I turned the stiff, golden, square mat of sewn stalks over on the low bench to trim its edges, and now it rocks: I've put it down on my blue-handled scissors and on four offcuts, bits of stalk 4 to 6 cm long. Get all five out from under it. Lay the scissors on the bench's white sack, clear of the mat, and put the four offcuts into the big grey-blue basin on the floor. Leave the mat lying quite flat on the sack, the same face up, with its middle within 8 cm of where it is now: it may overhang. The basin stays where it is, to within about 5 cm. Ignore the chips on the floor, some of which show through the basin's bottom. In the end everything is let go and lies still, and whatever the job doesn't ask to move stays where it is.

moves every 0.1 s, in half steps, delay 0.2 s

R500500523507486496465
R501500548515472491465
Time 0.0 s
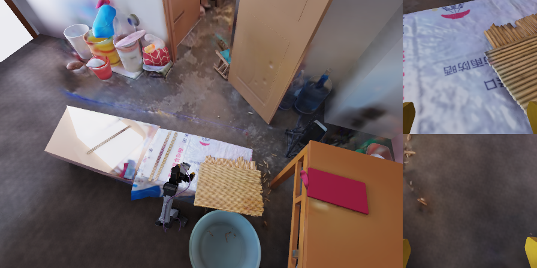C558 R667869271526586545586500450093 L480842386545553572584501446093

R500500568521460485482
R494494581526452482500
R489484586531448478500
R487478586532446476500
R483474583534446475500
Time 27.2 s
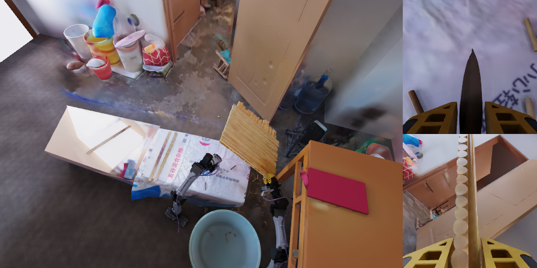C558 R614816366462463584552416486018 L531859407559568543558501418019

L445388522539512479500
L457386517539508479500
L459390513540510480500
L458390512541512479500
L445392517541512479500
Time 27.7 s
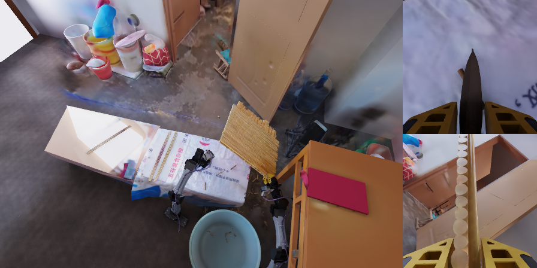C558 R614816366462463584552416486018 L519859413559569543558501419019

L456392513542508481500
L461396512541510482500
L462402511540512485500
L449408517540512485500
L461408517540510485500
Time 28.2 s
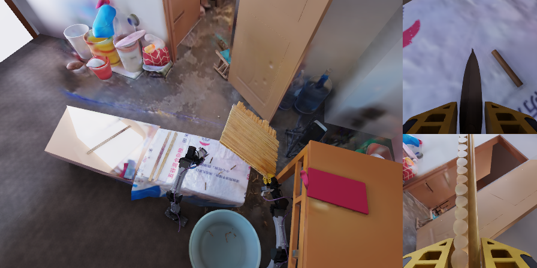C558 R614816366462463584552416486018 L508860418561567542558500418019

L472426519537510487500
L482440525533512489500
L483448529529512489500
L487460541527510490500
L500476547522510494500
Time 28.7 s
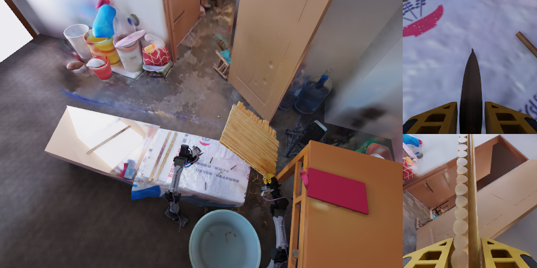C558 R614816366462463584552416486018 L496861422561566543559498419019

L516478544522510494500
L521474541522510494500
L519462538525508492500
L517460536526508493500
L519466538525506494500
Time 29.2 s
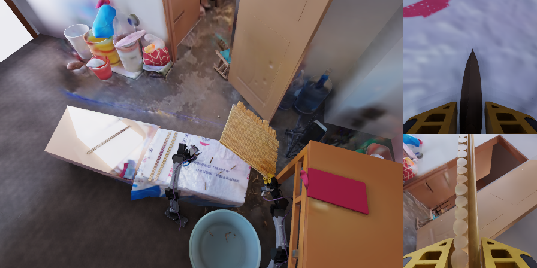C558 R614816366462463584552416486018 L494868426562569538558493419019

L519466538525506494500
L518472541523504495500
L516476542521504496500
L516482542520504497500
L517488543518504498500
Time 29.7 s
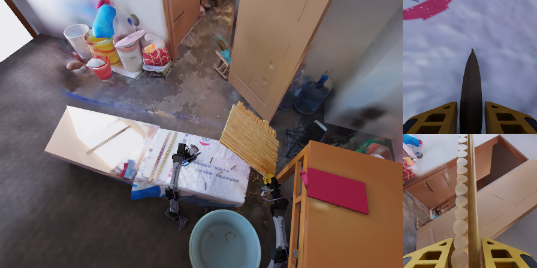C558 R614816366462463584552416486018 L494868426563567538557493418019

L514490543516504500500
L515490540516502500500
L513490537517502501500
L511490533515502502500
L511490533515502502500
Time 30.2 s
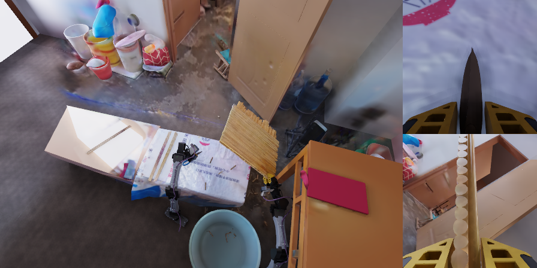C558 R614816366462463584552416486018 L495868428565566538556493417019

L511490533515502502540
L509490530515500502540
L505490523513498502525
L501492521511498503500
L502492515508498502500
